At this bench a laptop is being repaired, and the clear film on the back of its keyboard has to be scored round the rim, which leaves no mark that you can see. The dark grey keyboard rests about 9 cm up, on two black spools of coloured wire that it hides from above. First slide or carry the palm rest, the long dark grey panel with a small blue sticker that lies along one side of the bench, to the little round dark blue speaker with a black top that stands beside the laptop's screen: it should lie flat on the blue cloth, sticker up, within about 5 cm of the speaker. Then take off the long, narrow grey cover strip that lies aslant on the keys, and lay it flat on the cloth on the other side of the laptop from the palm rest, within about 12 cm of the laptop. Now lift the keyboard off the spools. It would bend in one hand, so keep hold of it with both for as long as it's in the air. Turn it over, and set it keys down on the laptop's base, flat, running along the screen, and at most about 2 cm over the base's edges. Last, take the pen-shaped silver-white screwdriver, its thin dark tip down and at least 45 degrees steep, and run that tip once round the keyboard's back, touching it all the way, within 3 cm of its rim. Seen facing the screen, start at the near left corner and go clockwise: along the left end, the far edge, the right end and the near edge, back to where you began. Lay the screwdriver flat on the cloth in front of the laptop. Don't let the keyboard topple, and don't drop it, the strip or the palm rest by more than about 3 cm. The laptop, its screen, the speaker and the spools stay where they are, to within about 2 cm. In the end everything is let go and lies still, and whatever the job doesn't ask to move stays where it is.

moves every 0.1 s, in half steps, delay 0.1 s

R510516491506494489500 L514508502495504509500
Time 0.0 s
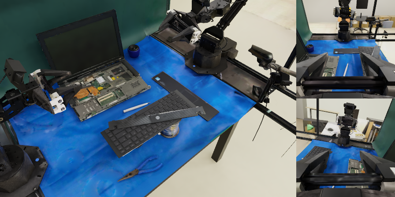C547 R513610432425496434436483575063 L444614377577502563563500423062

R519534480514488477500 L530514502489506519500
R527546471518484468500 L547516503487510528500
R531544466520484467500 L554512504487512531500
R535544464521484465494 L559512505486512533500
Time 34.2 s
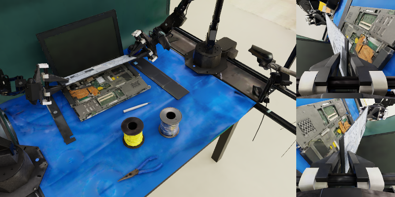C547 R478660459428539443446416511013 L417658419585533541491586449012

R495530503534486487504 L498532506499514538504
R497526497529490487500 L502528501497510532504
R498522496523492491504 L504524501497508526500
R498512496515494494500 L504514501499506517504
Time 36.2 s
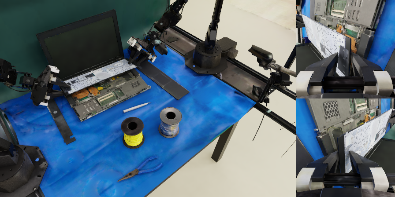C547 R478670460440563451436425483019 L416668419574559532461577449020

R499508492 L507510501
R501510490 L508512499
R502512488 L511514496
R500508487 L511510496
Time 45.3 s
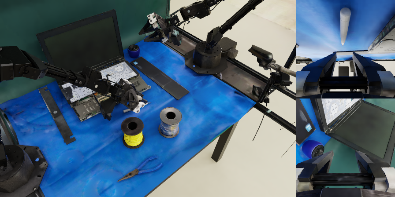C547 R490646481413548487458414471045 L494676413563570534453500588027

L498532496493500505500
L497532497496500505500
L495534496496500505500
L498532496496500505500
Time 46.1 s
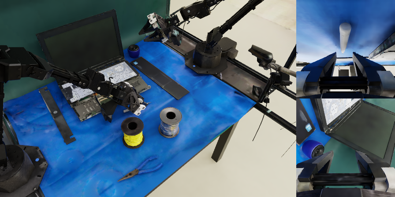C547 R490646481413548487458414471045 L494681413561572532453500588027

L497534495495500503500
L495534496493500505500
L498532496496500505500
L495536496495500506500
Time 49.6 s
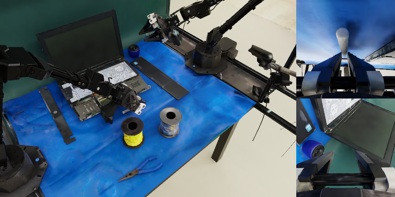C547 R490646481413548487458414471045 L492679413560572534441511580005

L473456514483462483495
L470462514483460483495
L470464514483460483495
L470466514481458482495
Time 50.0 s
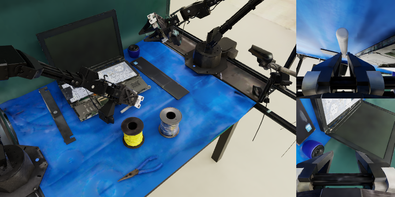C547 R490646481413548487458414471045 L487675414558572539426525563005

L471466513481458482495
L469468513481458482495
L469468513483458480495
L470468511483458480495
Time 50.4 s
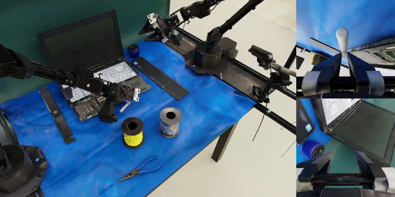C547 R490646481413548487458414471045 L483672414555571544418537543005

L470468511484456479495
L468470510484458479495
L470472508487458479495
L468472510487458479495
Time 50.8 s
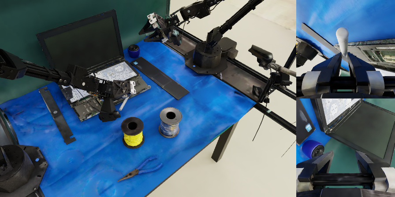C547 R490646481413548487458414471045 L478669415551571549415550516005

L468474507489458478495
L469476506489460478495
L471474504491462480495
L471474504492462478495
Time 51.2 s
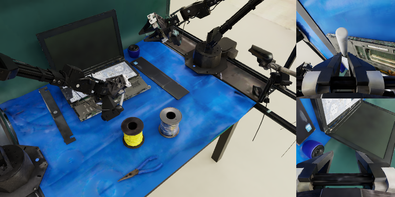C547 R490646481413548487458414471045 L471666415545570555422561486005

L472476503492462478495
L472476503492462478495
L473476501492462475495
L472478500492460475495
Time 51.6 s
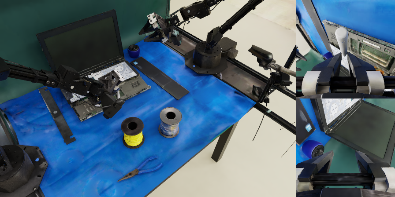C547 R490646481413548487458414471045 L466664415541569560435568467005

L473480498492462475495
L473482498493462474495
L473484498493462474495
L470484498495462475495
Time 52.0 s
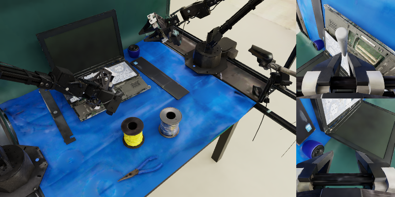C547 R490646481413548487458414471045 L460662415535566566459574447005

L470486498495462475495
L472486500496462473495
L472488500496462473495
L472488500496462473495
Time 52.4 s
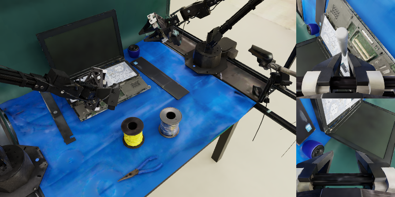C547 R490646481413548487458414471045 L455661414528564571484576437005

L472488500496462473495
L472488500497462472495
L469492500497462472495
L469492500497464472495
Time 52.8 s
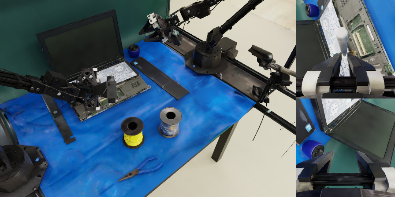C547 R490646481413548487458414471045 L450660414522563574509575434005

L470492498497464472495
L469492500499462470495
L467492502499462470495
L467492502500462472495
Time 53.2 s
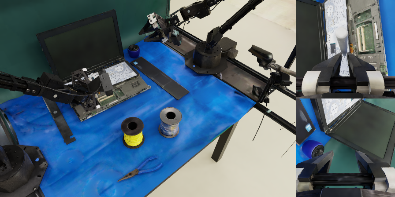C547 R490646481413548487458414471045 L445660413516562577536569437005

L467492502500462472495
L467492502500462472495
L467494502500464472495
L467494502500464472495
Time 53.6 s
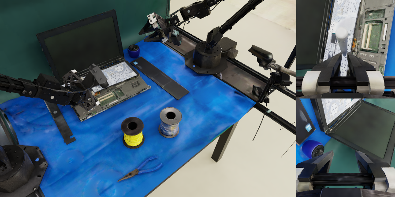C547 R490646481413548487458414471045 L439659413509561579561560448005

L465494502500464472495
L462494505499462470495
L461496504499460470495
L462496505502460470495
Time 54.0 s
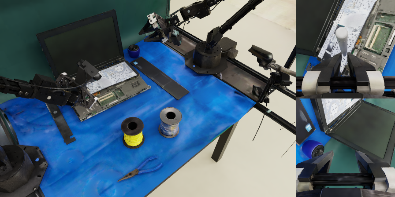C547 R490646481413548487458414471045 L434659413502561579580546462005

L463496503503462471495
L462498502502462473495
L462498502500462472495
L462500502502462470495
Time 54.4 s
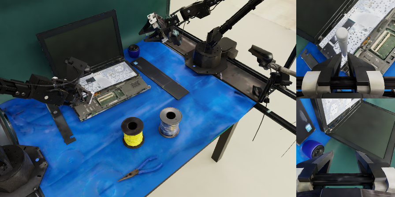C547 R490646481413548487458414471045 L428659412495561579594530482005

L462500502503462471495
L463504501503464474495
L467506502502468478495
L475506502501474483495
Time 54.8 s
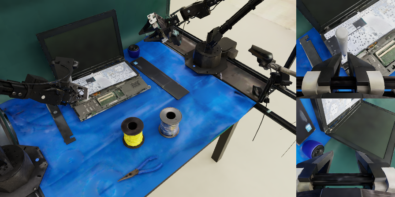C547 R490646481413548487458414471045 L422660412489563577599511506005

L479508503502480488495
L483512502502486491495
L485514503501488493495
L485518503501488496495
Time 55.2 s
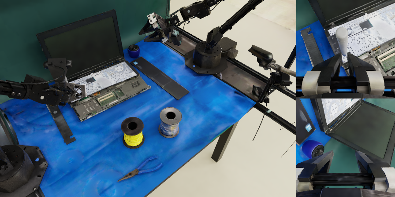C547 R490646481413548487458414471045 L420661411487563577599503515005

L487518503500490497495
L490514502
L492508504
L493506505
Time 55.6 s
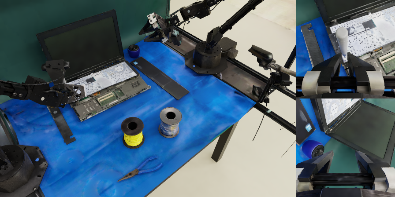C547 R490646481413548487458414471045 L419662411485563576598500519005

L493504505
L496504505
L496504505
L496502505
L497500503
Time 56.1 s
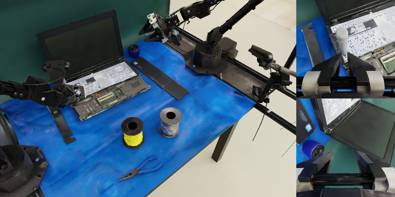C547 R490646481413548487458414471045 L418663412484564576598501520005

hold
hold
hold
L500504503
L499512502
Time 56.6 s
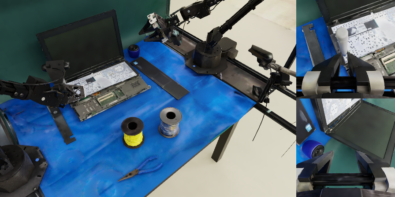C547 R490646481413548487458414471045 L418663412484563576598501520005

L500514500
L498514499
L497516497
L498518496
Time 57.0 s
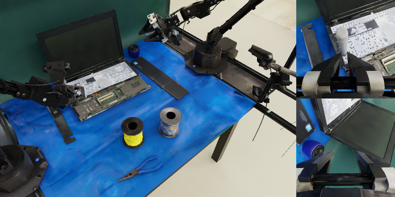C547 R490646481413548487458414471045 L418665412484563576598500520005

L495520496
L498518496
L497518495
L497518495
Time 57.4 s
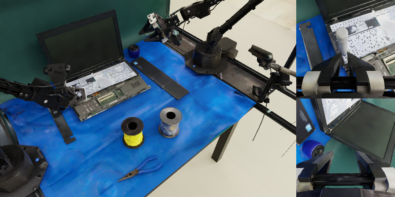C547 R490646481413548487458414471045 L418667413484563576598500520005

L497518495
L497518495
L498518496
L497518495
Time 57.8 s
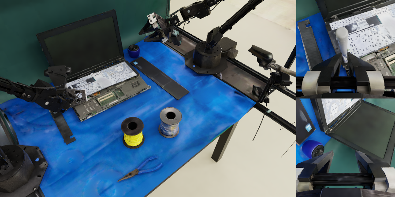C547 R490646481413548487458414471045 L418669413484563576598500520005

L500500500500500500495
L500500500
L500498500
hold
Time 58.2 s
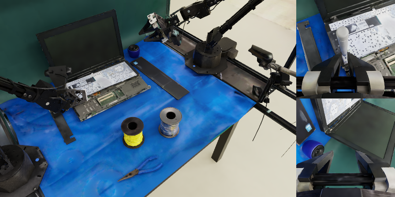C547 R490646481413548487458414471045 L418669413484562577598501520005

hold
L501500498501500498514
L501500498501500498509
L501500498500500500506
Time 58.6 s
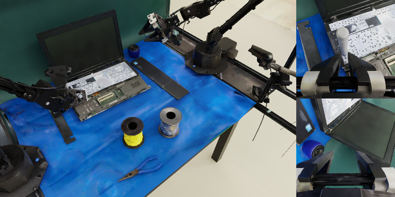C547 R490646481413548487458414471045 L418669413484562577598500520011

hold
hold
hold
L500500500500500500486
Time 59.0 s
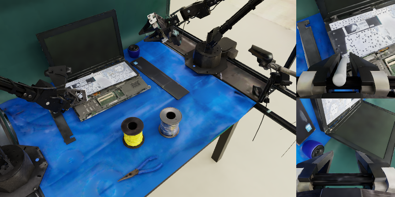C547 R490646481413548487458414471045 L418669413484562577598500521014

L500500500500500500486
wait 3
L500502500
L500504500
L500506500
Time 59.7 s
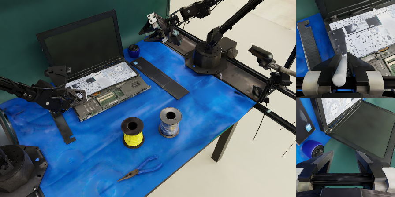C547 R490646481413548487458414471045 L418669413484562577598500520004

L500504500
L498504499
L498504499
L498504499
L498504499
L498504499
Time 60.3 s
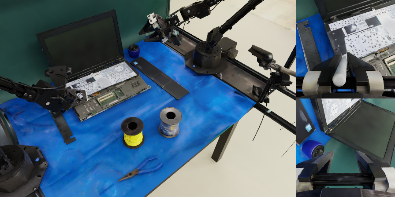C547 R490646481413548487458414471045 L419670413484562577598500520004

L500504497
hold
L498504499
L498504499
L495506491503500500496
L492508485506500499496
L488510480507502504496
L490508481506502505496
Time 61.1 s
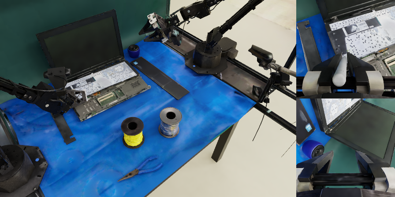C547 R490646481413548487458414471045 L418670413484559579598498521004

L488506493
L489506504
L488504511
L482504516
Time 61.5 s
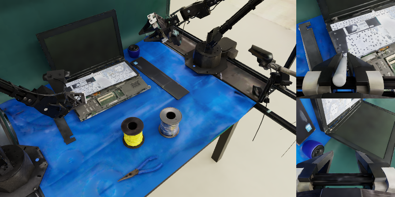C547 R490646481413548487458414471045 L418670412485557581598500519004

L482502522
L484500523
L486500520
L486500520
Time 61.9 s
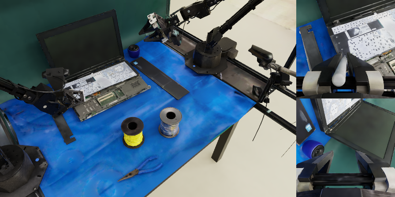C547 R490646481413548487458414471045 L416670415484557581598500519004

L485500521
L482500524
L484500526
L484498526
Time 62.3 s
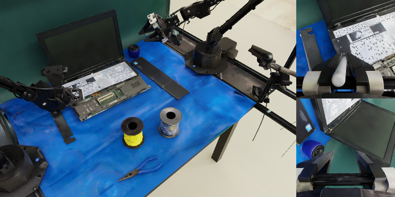C547 R490646481413548487458414471045 L414670418484558580598500519004

L484498526
L484498526
L489498519
L489496519
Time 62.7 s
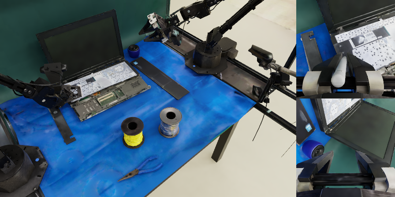C547 R490646481413548487458414471045 L412670421484558580598501520004

L488496521
L485496524
L484496526
L484496526
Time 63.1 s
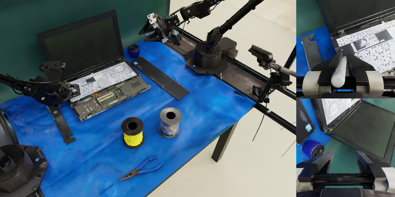C547 R490646481413548487458414471045 L410670424484558580598501519004

L484496526
L484494526
L485494527
L487494528
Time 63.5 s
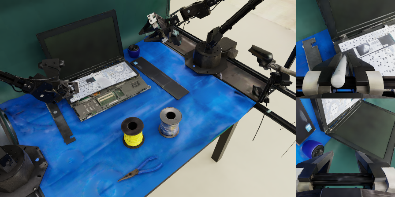C547 R490646481413548487458414471045 L408670427484558580598501519004

L487492528
L487492528
L488492527
L499492523
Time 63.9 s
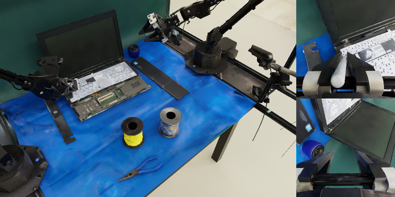C547 R490646481413548487458414471045 L406670431484558579598501520004

L510490519
L519490518
L524490518
L528490516
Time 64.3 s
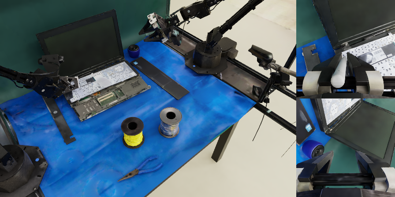C547 R490646481413548487458414471045 L407670432482559579598501521004

L530488514
L530488514
L530488517
L530488520
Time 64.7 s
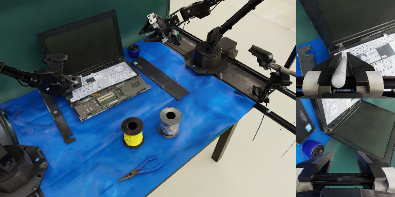C547 R490646481413548487458414471045 L410670434482559579598501521004

L529488519
L529488519
L529488519
L530486520
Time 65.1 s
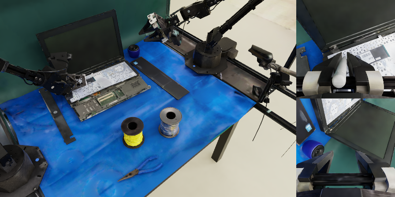C547 R490646481413548487458414471045 L413670436482559579598501521004

L530486520
L526486516
L523484516
L524486518
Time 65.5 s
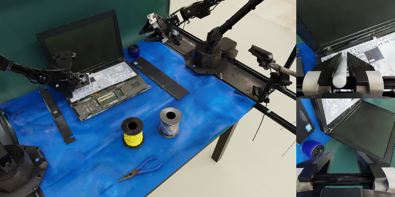C547 R490646481413548487458414471045 L417670438482559579598501521004

L527484520
L530484520
L529484519
L527484520
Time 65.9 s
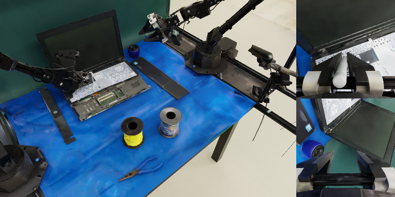C547 R490646481413548487458414471045 L420670440482559579598501521004

L529484521
L530484520
L530484520
L530482520
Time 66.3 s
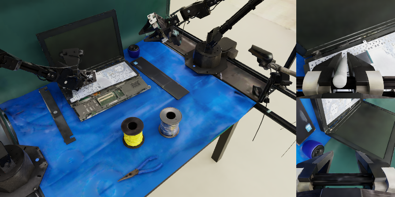C547 R490646481413548487458414471045 L423670442482559579598501521004

L527482517
L526482519
L527480520
L530480520
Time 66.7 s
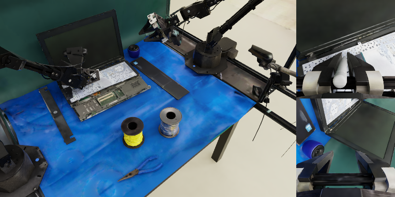C547 R490646481413548487458414471045 L426670444482559579598501521004

L530480520
L530480520
L530480520
L529478521
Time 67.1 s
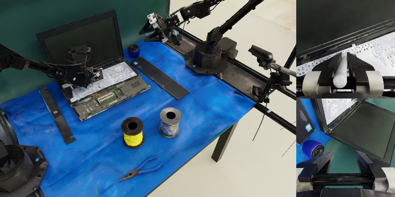C547 R490646481413548487458414471045 L430670446482559579598501521004

L530478520
L529478521
L530478520
L526478519
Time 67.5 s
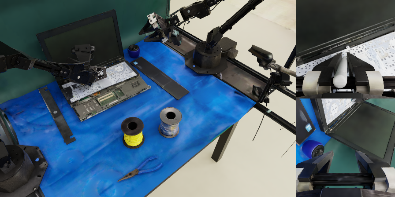C547 R490646481413548487458414471045 L433670448482559578598502521004

L527478520
L527476520
L530476520
L530476520505502497496
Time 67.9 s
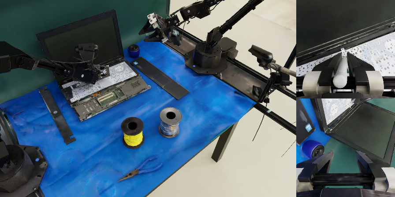C547 R490646481413548487458414471045 L435670450482559578598502521004

L532476521505502497496
L532474521
L532474521
L530474520
